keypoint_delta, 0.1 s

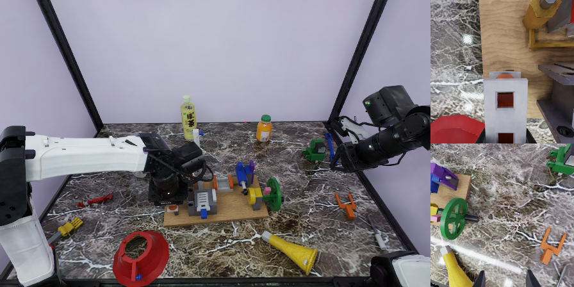R 324 430 409, -21 88 42, 96 10 27, 36. L -137 562 389, -7 97 22, 99 5 9, 32. Camera 653, -1 65 76, 100 1 0

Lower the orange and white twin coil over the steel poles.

R500500500 L501499501492499501516501503
